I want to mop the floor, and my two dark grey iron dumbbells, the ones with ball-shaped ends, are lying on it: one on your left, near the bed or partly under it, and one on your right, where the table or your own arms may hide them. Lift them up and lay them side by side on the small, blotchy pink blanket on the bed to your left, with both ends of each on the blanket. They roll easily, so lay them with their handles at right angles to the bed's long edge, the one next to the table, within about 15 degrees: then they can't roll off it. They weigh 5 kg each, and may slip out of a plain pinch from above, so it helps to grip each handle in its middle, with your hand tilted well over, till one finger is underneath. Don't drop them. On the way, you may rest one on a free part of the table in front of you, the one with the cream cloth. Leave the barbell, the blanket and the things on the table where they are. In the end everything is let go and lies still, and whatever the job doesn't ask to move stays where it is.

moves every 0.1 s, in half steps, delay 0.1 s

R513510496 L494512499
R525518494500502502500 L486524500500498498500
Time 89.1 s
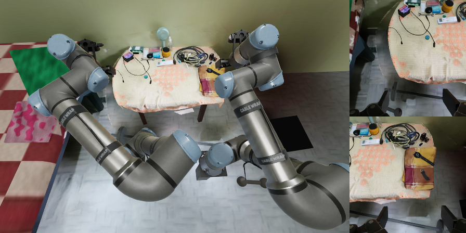C561 R566644399496587549600500507087 L411648390498589546600499507088

R555540485501504504500 L472550499501498496500
R579558479503506507500 L460572497501496492500
R611586466505510509500 L442602494502494488500
R635608456506512513500 L431628490503492484500
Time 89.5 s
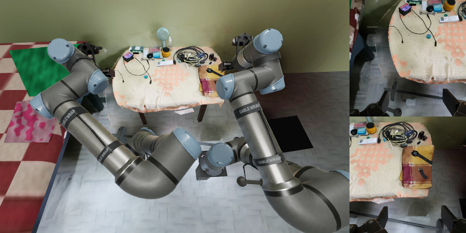C561 R572648397496587549600502506087 L408653390499589546600498508088

R651626444508514515500 L423648485503490482500
R659638435507516517500 L420660481504488478500
R660646427509520520500 L423668473506486477500
R657652423511522522500 L426672469506486475500
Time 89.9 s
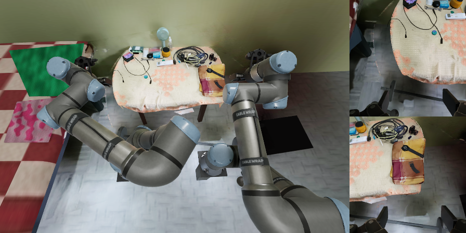C561 R589662392493585552600507501087 L399670389503588547599490511088

R652656416510524524500 L431674464507484473500
R645660411512526524500 L434674460505484470500
R638662403512528526500 L441674456505482468500
R630666400513528529500 L445676454505482468500
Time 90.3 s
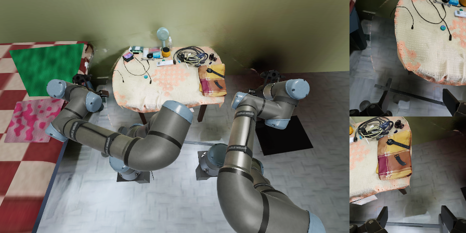C561 R608681383490583556598517491087 L391691385510587549596479517088

R621668395513530531500 L450676449506482466500
R614672389515532531500 L454676448508480467500
R604674386515534533500 L459676444508480465500
R597676380516534535500 L463676441508480465500
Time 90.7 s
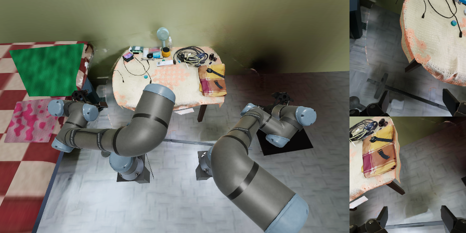C561 R623701371488578561594530481087 L384712379518584552591466524088

R588676377516536535500 L467676440508480463500
R582678376516536537500 L470676436506480463500
R572680372516538537500 L474674435506478463500
R566682371516538537500 L477674433506478463500
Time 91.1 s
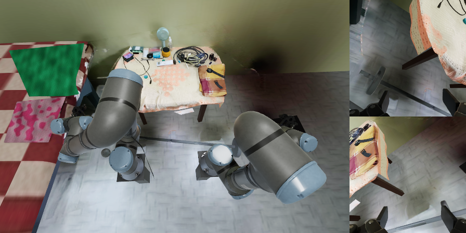C561 R634722356486572568584545470087 L379733372526579556582452530088

R559682368518538537500 L477674431506478463500
R553684367518538537500 L477674431509478461500
R549684364518538537500 L477674429508478463500
R545684364516538537500 L478674427508480463500
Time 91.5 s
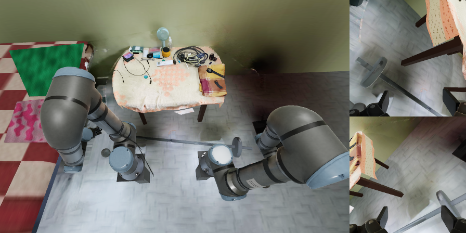C561 R642744341486565574571559461087 L376754363533573561571439535088

R539686363516538537500 L476674427506480463500
R537686362516538537500 L474674427506480463500
R533686362516538537500 L472674426506480464500
R531686361516536535500 L470674426506480464500
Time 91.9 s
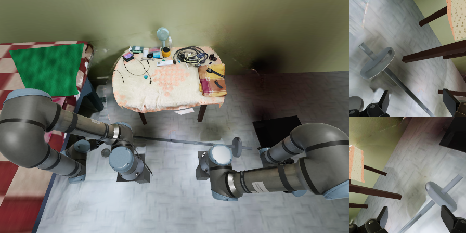C561 R648766325488558580554572456087 L373775355538565566557427539088

R531686361516536535500 L468674426506480466500
R529688361514534535500 L466674425506482466500
R531688363515534533500 L462672427506482466500
R531688363513532533500 L458672426507482469500
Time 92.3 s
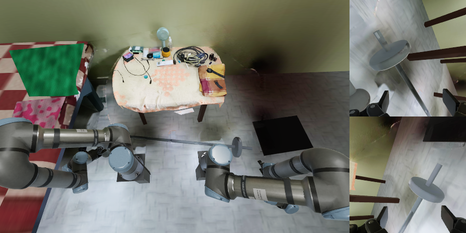C561 R652788308493552585535581454087 L369795346542558570542419541088

R533690366513532531500 L453670427507482469500
R537690366513530529500 L451670429507484471500
R540692369512528526500 L446670434505484472500
R542692371512526526500 L442670437505486472500
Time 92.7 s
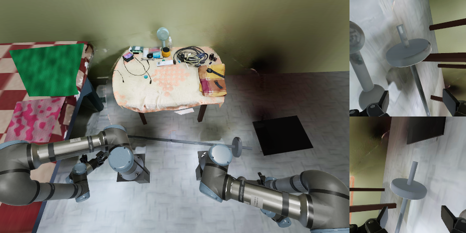C561 R656811292498546589518587455087 L363816337543550575528414542088

R544682384510522524500 L442662446504488476500
R542674395509520520500 L443652454504488478500
R540652419507516517500 L453632468503490484500
R535632437506514513500 L461614479502492486500
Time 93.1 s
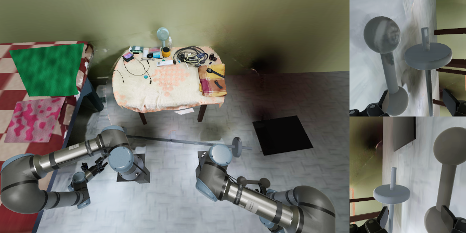C561 R662833278502542591505590458087 L356835330544544578517411541088

R528604464504510511500 L474588496502494490500
R521580485503508507500 L485568506501496492500
R515552496501504504500 L492544509
R508532501 L498526510
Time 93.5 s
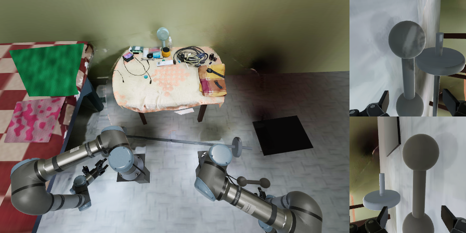C561 R665846272504541591499591459087 L352847329544542580512410541088

R504518501 L501514506
R502510502 L501508504
R502506500 L502504502
hold
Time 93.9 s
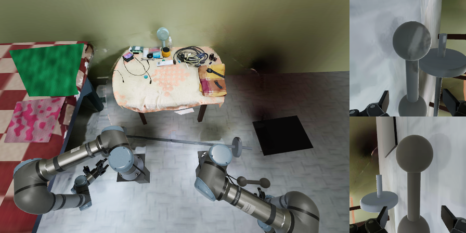C561 R666849272505541591498591459087 L352849329544541580511409541088

hold
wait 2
R500506512500502500460 L511506510500500500460
R498514524500502500460 L519512519500498500460
R499522544500502500460 L532522538500496500460
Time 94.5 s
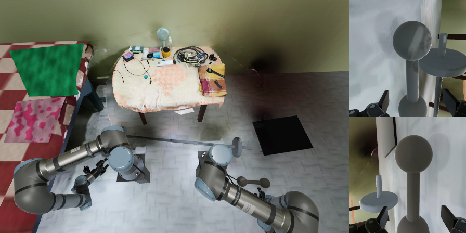C561 R666850272505541591498591459087 L352849330544541580511409541088

R498530560 L544530554
R500534573500502500463 L548536567500496500466
R503536582500502500478 L550540577500496500481
R503534580500502500493 L546538575
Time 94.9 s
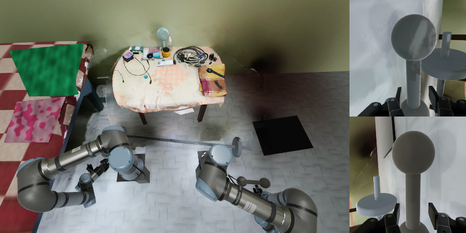C561 R666853279506541591498591459049 L357853335543541580510409541048

R502532573 L541534570
R502526561 L533528558
R500520549 L527522547
R500514536 L520516536
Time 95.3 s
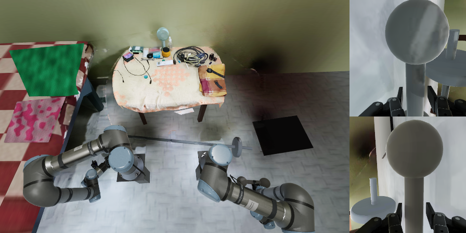C561 R667857288506541591497591459043 L361857344542541581510409541044

R500510526 L514512527
R499506516 L510508516
R498504510 L507504509
R499502506 L503502505
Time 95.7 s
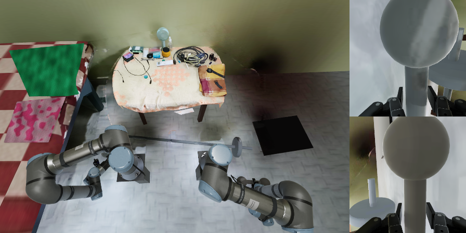C561 R667858291506541591497591459043 L363859347542541581510409541044

hold
hold
hold
hold
R500500500500500500460 L502500500500500500460
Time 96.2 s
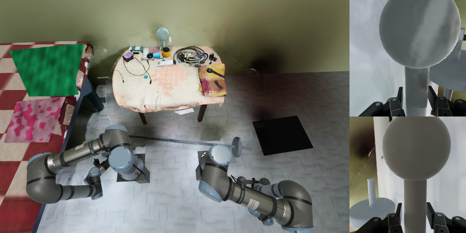C561 R667859292506541591497591459043 L364859348542541581510409541044

R498500500500500500460 L502500498500500500460
R498500500500500500460 L502500498500500500460
hold
R498500500500500500463 L500500498500500500466
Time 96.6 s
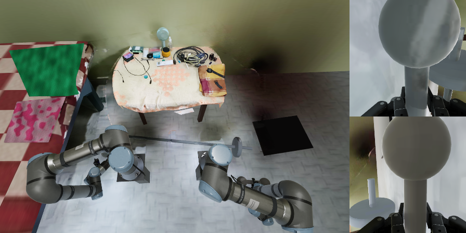C561 R667859292506541591497591459034 L364859348542541581509409541034

R498498500502500500467 L500500498500500500468
R498498500502500500467 L500500498500500500468
R498498500502500500467 L500500498500500500468
hold
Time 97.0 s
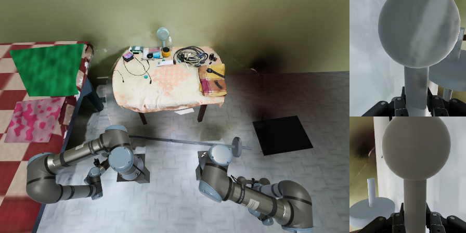C561 R667859292506541591498591459033 L364859348542541581509409541033

hold
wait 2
R503494496 L505496497
R509490497500502498490 L506490499502500498490
R517482495503504496490 L508480503503498496490
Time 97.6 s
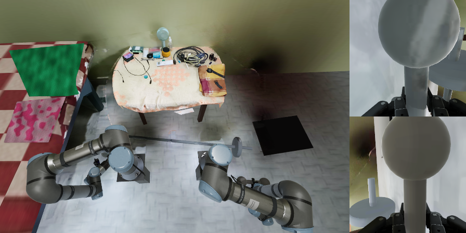C561 R667859292506541591497591459033 L364859348542541581510409541033

R527474494503504494490 L509472508505498493490
R539456494505506493490 L509454510505496495490
R550438494506506491490 L505438507505498495490
R537410508508504491490 L503418507507498497490
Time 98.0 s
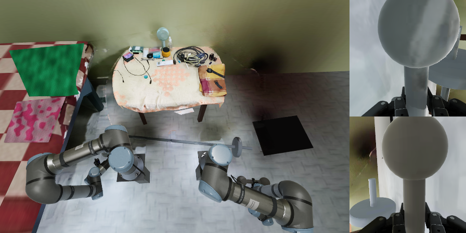C561 R667858292507540591497592460033 L365857348542540582508409540033

R525384522509504493490 L505400505509498497490
R509348546515504492490 L505378507512500498490
R513352543513504492490 L505398507511500498490
R515352543515504492490 L503424505509500497490
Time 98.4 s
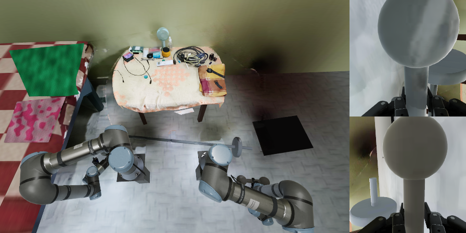C561 R666857292506540591497592460033 L366846349542537583508408538033

R520354538513504492490 L501452504506500499490
R520346540515504492490 L500474502
R527352535514504490490 L500484502
R527346535516506490490 L500488502
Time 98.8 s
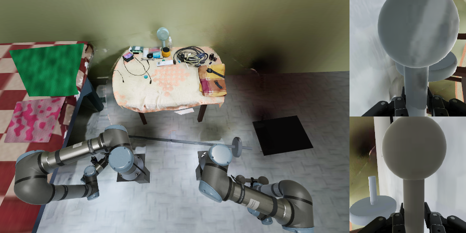C561 R665857293505540591496592460033 L366840349543535583508407535033

R529354531514506490490 L500490502
R533348532516506489490 L500492502
R534344530514506488490 L500492502
R500500500500500500500 L500500500500500500490
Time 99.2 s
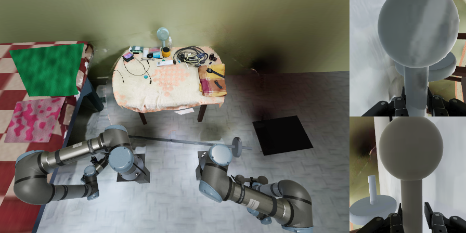C561 R664859294505540592496592461038 L366840350543535583508407535033

hold
R498488500 L500510500
R496474501498500500504 L498520498
R496470501500500500505 L500528498
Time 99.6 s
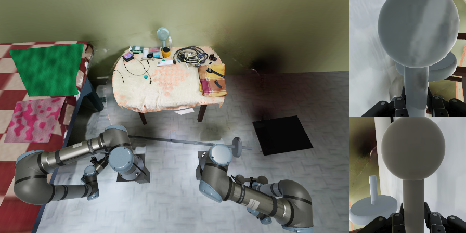C561 R664858294505539592496592461033 L366840349543535583508407535033

R504480501500500500505 L498532498
R514492498500500498505 L498534498
R515508496500500498506 L498536498
R512524492 L498536498
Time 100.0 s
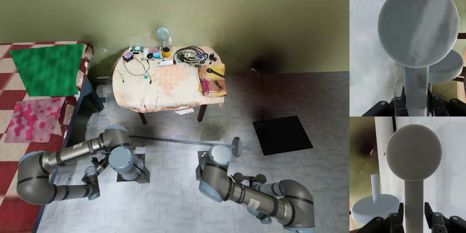C561 R663856294505539592496592461038 L366844349543536583509407535033

R505524493 L499538496
R505518495 L499538496
R503510494 L499538496
R497500493 L498536498
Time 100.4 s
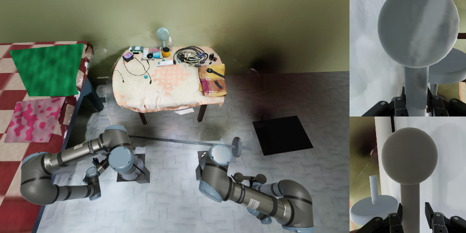C561 R664858294505539592495592461040 L366849349543536583509407536033

R493490493 L498536498
R489486490 L498526498
R493486491 L498516498
R497490491 L500508500
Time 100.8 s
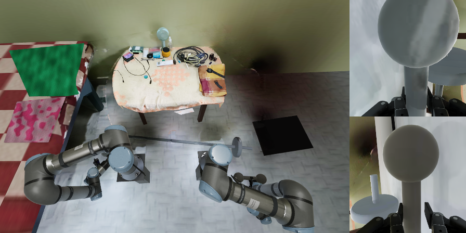C561 R663857294505539592495592461039 L365854348543536583509407536033

R499494494
R501496496
R501496496 L500496500
R503498496 L500494500
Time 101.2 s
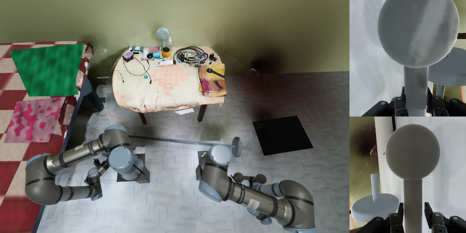C561 R662856293505540592496592461039 L365855348543536583509407536033

R503498496 L500494500
R503498496 L500494500
R503498496 L500494500
R503498496 L500494500
R502498498 L500494500
L500494500
L500494500
L500494500
L500494500
L500494500
L500490502
L502484502
L502472502
L502458502
L502440502503498496490
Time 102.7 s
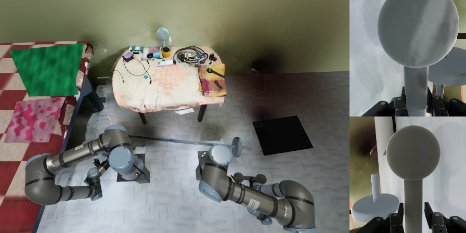C561 R663856293505540592496592460038 L366854348543536583509407535033

L501424504505498497490
L503398507509498495490
L504374511511498496490
L505348517515498494490
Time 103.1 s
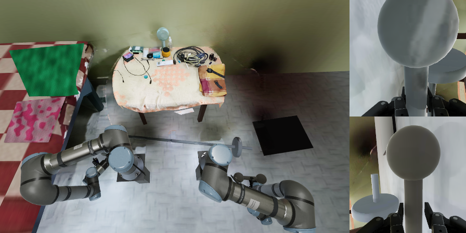C561 R663856293505540592496592460038 L366846349543534584508406534033

L505328521517498495490
L503360519513498496490
L502352525515498496490
L501346529515498494490
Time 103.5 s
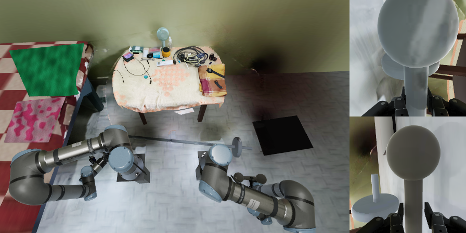C561 R663856293505540592496592460038 L366829351543529586507405529033

L498330536513496496490
L499362530509496495490
L498354534507496497490
L498348538504496499490
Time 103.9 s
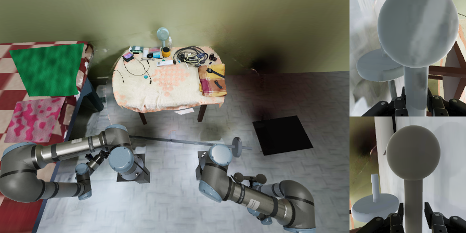C561 R663856293505540592496592460038 L366812354542524587505403524033

L497332544502494498490
L498364536
L498356538500494498490
L497350540500494498490
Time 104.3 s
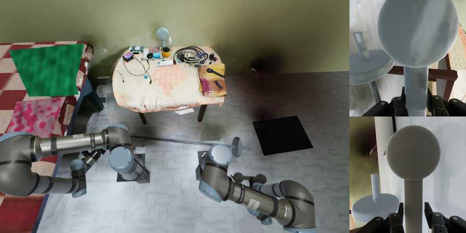C561 R663856293505540592496592460038 L365794358541524588505403524033

L494334546500494498490
L494320550500494498490
L495358540502494498490
L495354540502494498490
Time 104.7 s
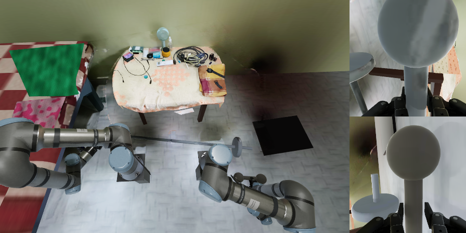C561 R663856293505540592496592460038 L364776363539524589504403524033

L493350541502494498490
L486334544500492498490
L482320548500492498490
L484358536500492498490
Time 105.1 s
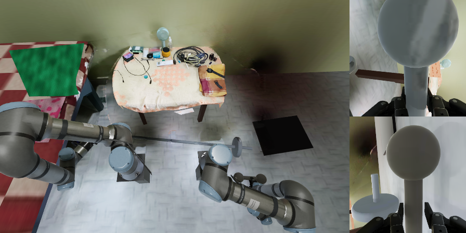C561 R663856293505540592496592460038 L363758368537523590503403524033

L478356537500492500490
L474352536500492500490
L459340540500492500490
L446328542500492500490
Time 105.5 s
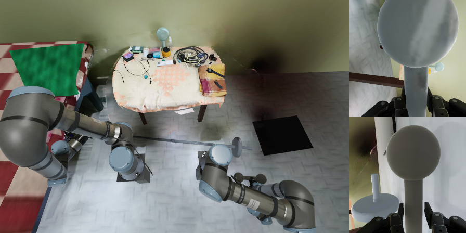C561 R663856293505540592496592460038 L361741372535523591502403524033

L452364533502494500490
L438366534502492500490
L423366534502492500490
L399366536500492500490
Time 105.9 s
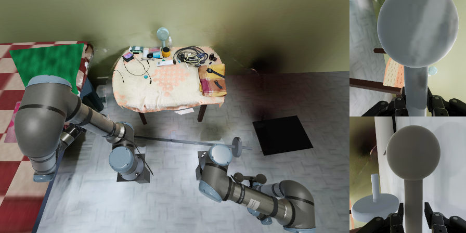C561 R663856293505540592496592460038 L356725376533523592501403524033

L412392528500492500490
L398394530500492500490
L413418524
L422434519
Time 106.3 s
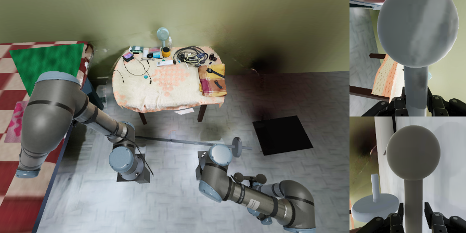C561 R663856293505540592496592460038 L346712380530523593500403524033

L431448515
L441462512
L445468511
L447470511502496502490
